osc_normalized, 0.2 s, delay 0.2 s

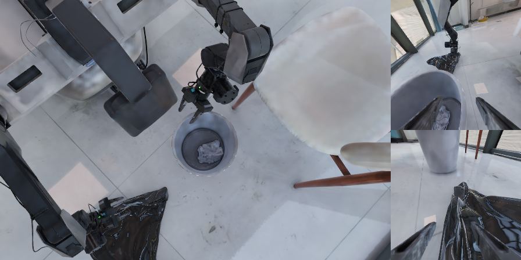R 316 -300 59, 19 68 -71, 96 -27 0, 58. L 242 98 284, 12 -75 -65, -98 2 -20, 54. Camera 418 -17 1253, -12 11 -99, 66 75 0

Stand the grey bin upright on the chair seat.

[-0.018, -0.067, 0.076, 0.000, 0.000, 0.000, -0.22, 0.001, -0.005, -0.009, 0.000, 0.000, 0.000, -0.15]
